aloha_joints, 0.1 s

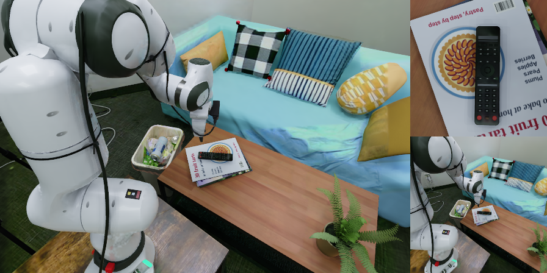R joints 35 6 -23 -140 4 148 111, 481 95 216, -1 -1 -100, -85 -52 1, 65. Camera -26 -309 887, 55 42 -73, 60 -80 -1
[0.604, 0.113, -0.405, -2.441, 0.070, 2.582, 1.941, 0.79]

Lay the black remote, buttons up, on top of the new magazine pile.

[0.604, 0.111, -0.407, -2.439, 0.071, 2.579, 1.938, 0.80]
